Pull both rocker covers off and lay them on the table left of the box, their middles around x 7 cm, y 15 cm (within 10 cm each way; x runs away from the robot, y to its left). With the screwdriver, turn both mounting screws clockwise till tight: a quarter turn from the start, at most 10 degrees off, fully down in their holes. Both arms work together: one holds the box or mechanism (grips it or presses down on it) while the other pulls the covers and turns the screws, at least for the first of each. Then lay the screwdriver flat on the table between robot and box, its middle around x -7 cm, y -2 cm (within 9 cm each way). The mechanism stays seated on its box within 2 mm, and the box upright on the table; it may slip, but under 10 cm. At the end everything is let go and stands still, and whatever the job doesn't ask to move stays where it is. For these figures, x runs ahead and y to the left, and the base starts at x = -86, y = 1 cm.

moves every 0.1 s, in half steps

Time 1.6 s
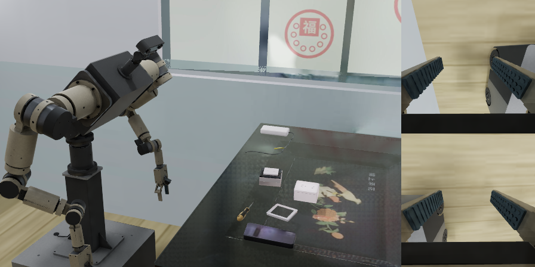C520 R393800622510599490463495407076e327695643 L450811835509599496464500407076e401688862

L507500480496502500500e505506496
L529498426487506499500e517520484
L556492355473512498500e536538466
L580474290461520494500e555550450
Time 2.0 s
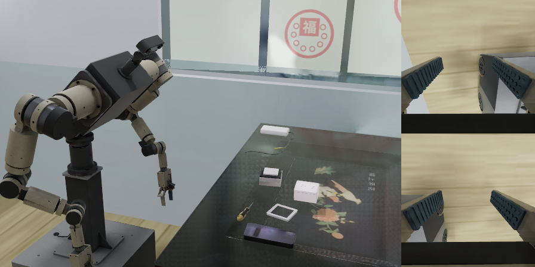C520 R393800622510599490463495407076e328695643 L459809812509598480457486411076e407694856

L596440238451528489500e574554436
L601398200443536486500e590554423
L598350184438546479500e605548413
L554400322464528484500e564524449
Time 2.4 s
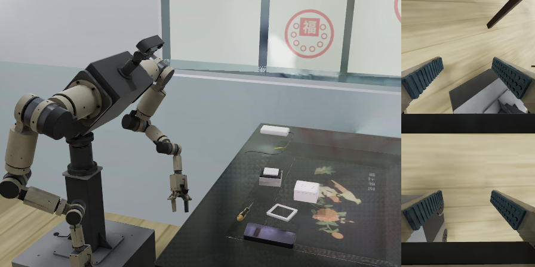C520 R394800622510599490463495407076e328695643 L476788754508581442434461436076e424704841

L540376329465530482500e567516448
L525286242445556470500e607516412
L518356346465534477500e570506444
L494352371467534476500e567496446
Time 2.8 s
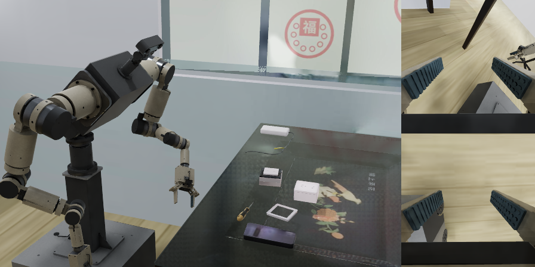C520 R393800622510599490463495407076e327695643 L481753712498558419412460474076e442706827

L458270321451560464500e599486415
L439252341449562458500e606474410
L422288391458554459500e589466426
L419332431466546464500e573464439
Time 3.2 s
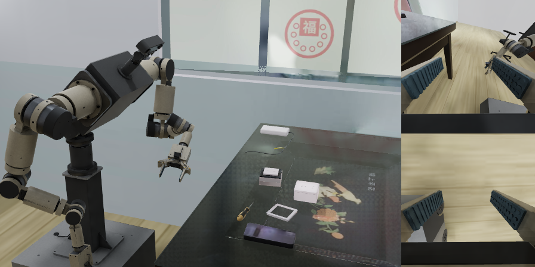C520 R393800622510599490463495407076e327695643 L466705683472532409404488525076e461701811

L431382463475536475500e549470457
L459436484487520484500e526482474
L487478494495506493500e510494492
L497496499
